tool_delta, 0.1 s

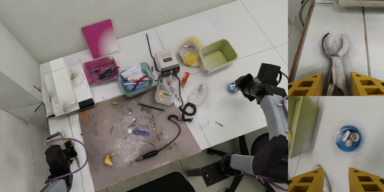R 442 822 395, 5 83 55, 63 40 -66, 24. L -372 940 153, -32 64 70, 91 0 42, 28. Camera 959, 0 92 38, 100 0 0

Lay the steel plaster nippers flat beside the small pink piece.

R500500500500500500499 L494501505500499500472
